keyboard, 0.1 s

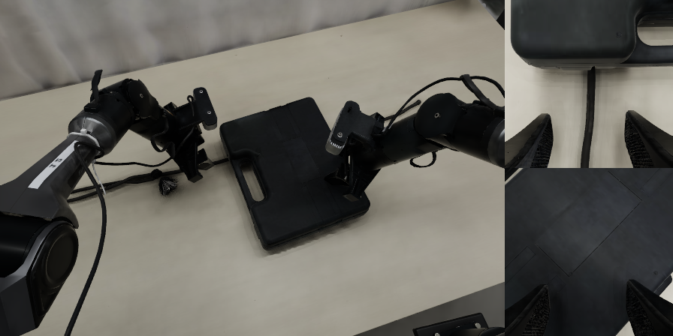R 155 559 301, -42 89 20, 40 -2 92, 55. L -99 598 348, 38 91 16, 37 1 -93, 52. Camera 656, 0 89 47, 100 0 0

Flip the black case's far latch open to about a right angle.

R> f2 L> d3 f4 w3 i1 l3 x1
